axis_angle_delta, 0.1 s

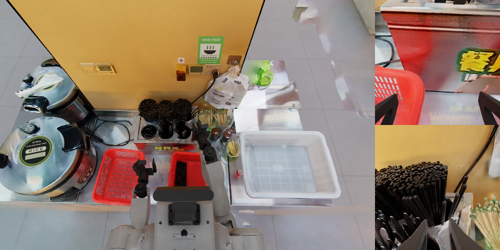R 606 -55 326, 93 32 -17, 28 -93 -23, 23. L 438 251 164, 92 2 -38, 2 -100 1, 89. Camera 62 -15 1444, 44 0 -90, -1 -100 -1

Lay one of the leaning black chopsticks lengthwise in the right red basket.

right position: 0.1 -0.1 0.0; rotation: -0.97 -0.17 -0.19 0.5; gripper: 2.3
left position: 0.1 -0.2 0.1; gripper: 8.9
